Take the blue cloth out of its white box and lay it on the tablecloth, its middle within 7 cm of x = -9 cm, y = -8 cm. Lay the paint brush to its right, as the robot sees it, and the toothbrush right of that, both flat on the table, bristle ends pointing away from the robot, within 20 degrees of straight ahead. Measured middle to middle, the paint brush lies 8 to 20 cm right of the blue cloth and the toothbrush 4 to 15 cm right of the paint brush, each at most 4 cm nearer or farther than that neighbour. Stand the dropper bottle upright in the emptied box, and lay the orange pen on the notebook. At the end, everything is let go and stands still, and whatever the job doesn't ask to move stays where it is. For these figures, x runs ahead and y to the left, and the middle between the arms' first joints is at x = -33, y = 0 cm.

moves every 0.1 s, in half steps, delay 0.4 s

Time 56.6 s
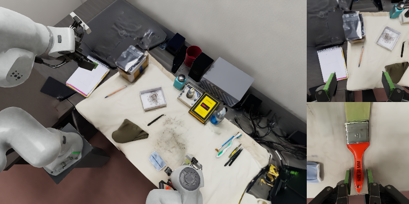C572 R525744229498600493574497433033e514582177 L438654344530589533571502430087e350606225

R609468550495506507500
R609480553491504505500
R613486555490504504500
R591492545490500498500
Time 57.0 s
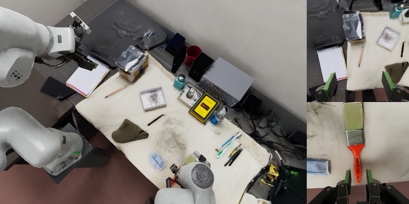C572 R531733233493600494571501430033e520583159 L438654344530589533571502430087e350606225

R595492544489500497500
R597490545489502497500
R608486551489502499500
R597484545490500495500
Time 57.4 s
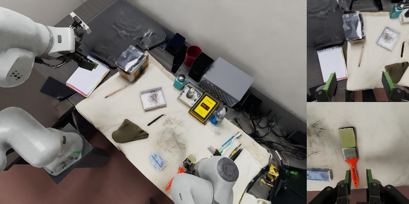C572 R543730238487599495567505426033e522583163 L438654344530589533571502430087e350606225

R605482548489496491500
R605484554489498491500e417536665
R606486558489498497500e443548658
R584490549492498500500
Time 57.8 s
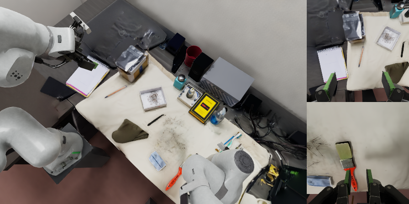C572 R552730242481598493564507423033e517582178 L438654344530589533571502430087e350606225

R577500547494498503500
R565506549
R558510553
R554512551501496504500
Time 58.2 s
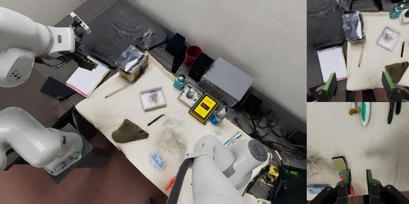C572 R565728246484598488563501422033e507585197 L438654344530589533571502430087e350606225

R547512549
R531510544
R526512544501496504500
R519514542503494503500
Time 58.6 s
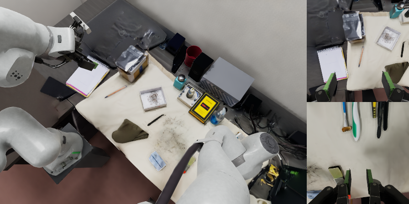C572 R574729249484598486561499421033e506589207 L438654344530589533571502430087e350606225

R519516542504494504500
R519518542504494504500
R520518541504494504500
R520518541504494504500
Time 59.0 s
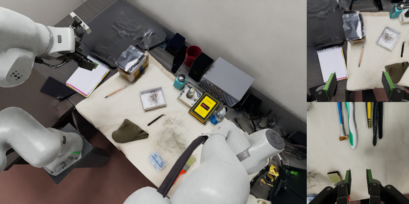C572 R578730250484598485561497421033e507593213 L438654344530589533571502430087e350606225

R513516539505494506500
R508514539505494506500
R504510537505494506500
R502508536507494505500
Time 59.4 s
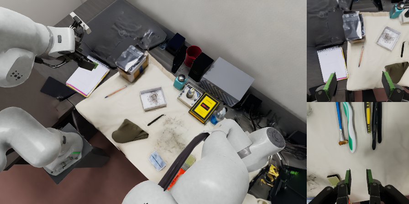C572 R581731251484598484561497421033e508595216 L438654344530589533571502430087e350606225

R502508536507494505500
R502508536507494505500
R503508530504494504500
R505506520
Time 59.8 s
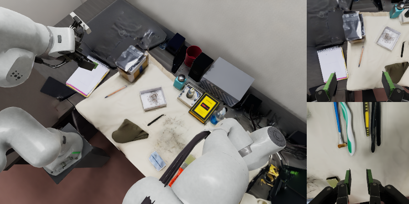C572 R582732252484597484561497421033e508596217 L438654344530589533571502430087e350606225

R504506510
hold
hold
R497496497
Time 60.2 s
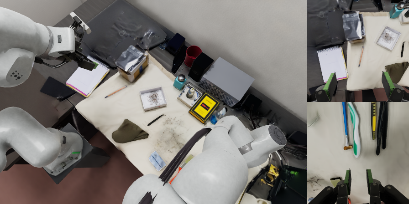C572 R582732255483597486562500422033e508597219 L438654344530589533571502430087e350606225

R496494498
R496494498
R496494498
R496494498
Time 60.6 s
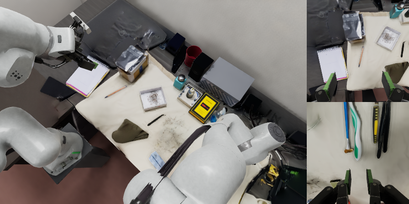C572 R582733256483597485563499423033e508599221 L438654344530589533571502430087e350606225

R496494498
R496494498
R496494498
R496496498
R496498498
R495500497
R496502496
R497502497
hold
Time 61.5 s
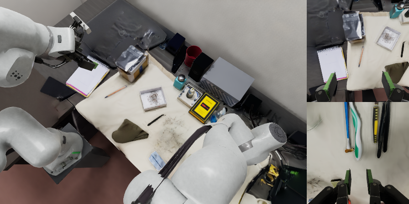C572 R582733257482597486563500422033e508598220 L438654344530589533571502430087e350606225

hold
hold
hold
R500518500
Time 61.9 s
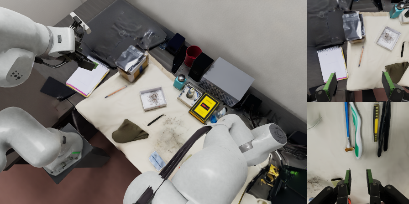C572 R582733256482597486563501422033e508598220 L438654344530589533571502430087e350606225

R500534500
R500550500500502497500
R504558502
R510560499
R514548498
R517544498
R517540501
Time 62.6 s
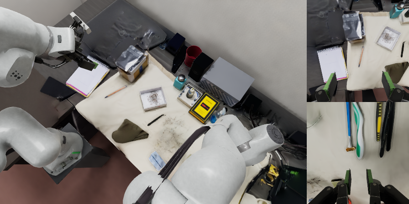C572 R580735256482597487563501422033e508598220 L438654344530589533571502430087e350606225

R517538504
R517534504
R517534504
R517536504
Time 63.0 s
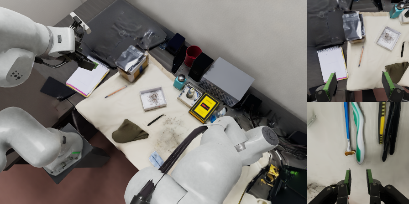C572 R580740256482597486562501422033e509600223 L438654344530589533571502430087e350606225

R517538504
R518534502
R518528502
R520524504
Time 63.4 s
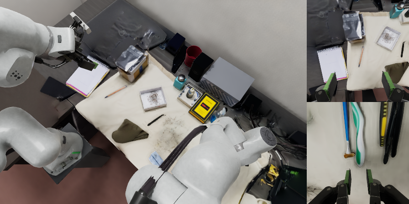C572 R579742256482597487562501422033e509601224 L438654344530589533571502430087e350606225

R518520505
R518520508
R518520508
R518518505
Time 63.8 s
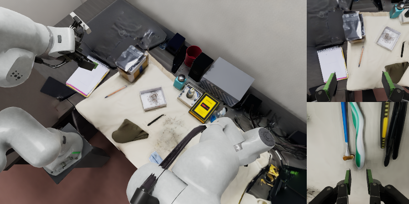C572 R579744255482597486562500422033e510603225 L438654344530589533571502430087e350606225

R514514504497500500467
R508510500497500500467
R501504501499500501467
R496498501501500501483
